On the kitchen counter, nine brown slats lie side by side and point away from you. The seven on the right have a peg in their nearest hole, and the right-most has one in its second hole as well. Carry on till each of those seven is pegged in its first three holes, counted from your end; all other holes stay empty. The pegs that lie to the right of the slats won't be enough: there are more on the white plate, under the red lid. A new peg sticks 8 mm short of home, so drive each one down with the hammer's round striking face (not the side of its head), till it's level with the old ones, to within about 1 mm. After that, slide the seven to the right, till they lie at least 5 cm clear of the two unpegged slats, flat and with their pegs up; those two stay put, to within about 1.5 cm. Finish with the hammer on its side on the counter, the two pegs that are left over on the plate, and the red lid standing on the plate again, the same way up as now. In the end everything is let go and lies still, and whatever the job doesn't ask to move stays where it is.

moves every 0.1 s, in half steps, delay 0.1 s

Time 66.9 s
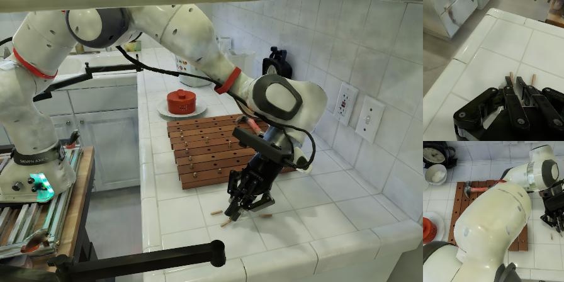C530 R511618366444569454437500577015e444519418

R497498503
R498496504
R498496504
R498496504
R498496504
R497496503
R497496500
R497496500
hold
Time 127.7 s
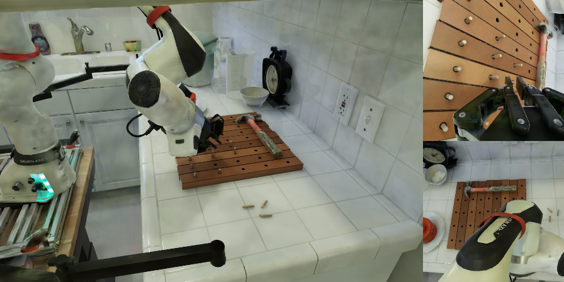C530 R504604425537571559573438529015e397480419

R476494499543582573500
R476494499533566561500
R474494500538572567500
R478494489529560551500
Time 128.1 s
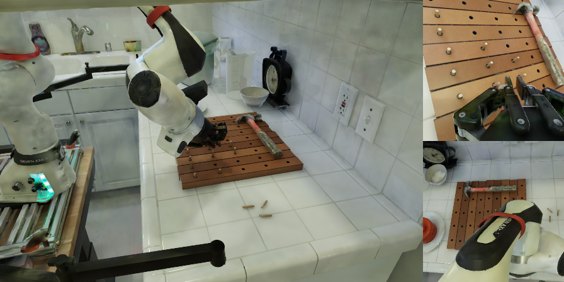C530 R504604425537571560592463487015e397480419

R484496477522550536500
R493488457514544524500
R501480440512546518500
R510480426511550514500
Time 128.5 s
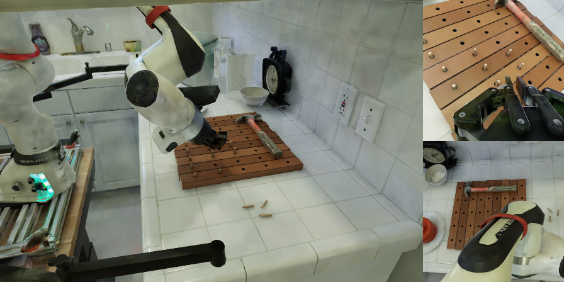C530 R504604422538572558591482462015e396480419

R516480421512554511500
R520484417512554508500
R522488416513554507500
R524490414514554504500
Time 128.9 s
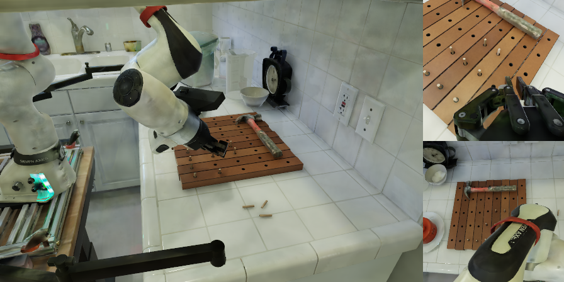C530 R508603409549572549577490437015e396480418

R525494413514554502500
R527500412514554502500
R528504411513552500500
R531514408513552497500
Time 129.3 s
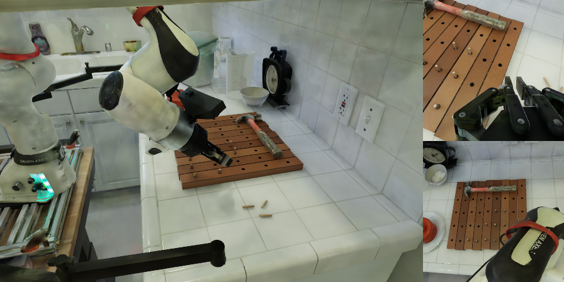C530 R511601398560569540560494420015e396480417

R533522407512552496500
R528538413511552494500
R524548422508550491500
R516542443503534495500
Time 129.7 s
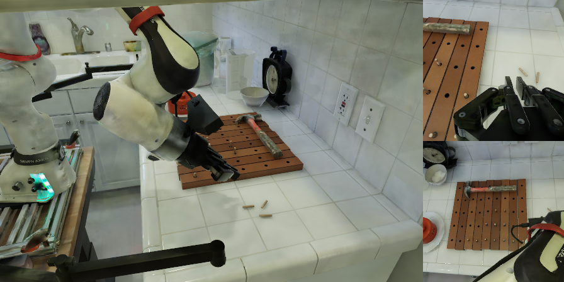C530 R516603385572565524532500405015e401482416

R511546456502526496500
R511542463499520496500
R508534468499516496500
R508532475497510497500
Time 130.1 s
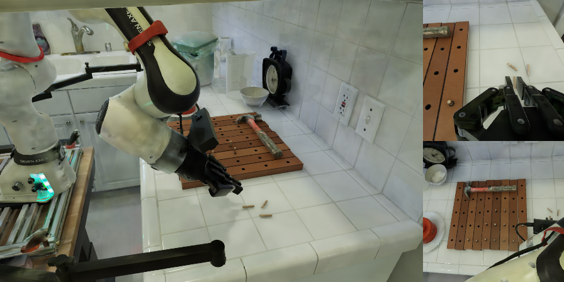C530 R518609380577562515518502402015e407484416

R512528480496504498500
R516524485
R516520487
R515518490
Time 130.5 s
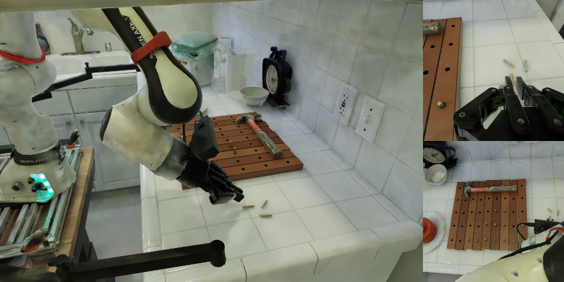C530 R518613379577562513515502401015e410486415

R515518493
R515518496
R514516499
R513512500
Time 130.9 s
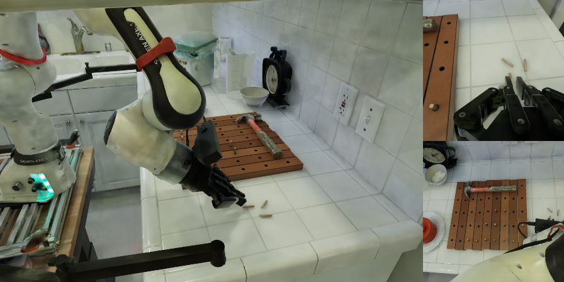C530 R520616378577563512514501401015e413488415

R510506500
R507502499
R506500498
R504500499
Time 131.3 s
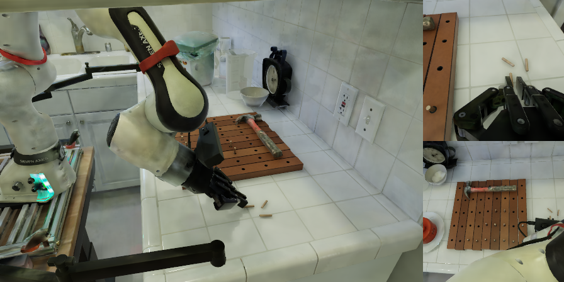C530 R521617378577563512514501401015e414488415

R504500499
R503500497
R502500496
R501500494
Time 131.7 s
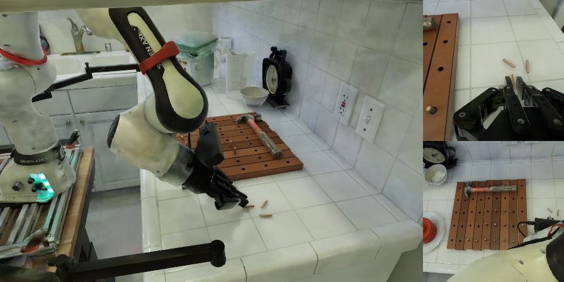C530 R521617379578562512515501401015e415489415

R501500494
hold
hold
hold
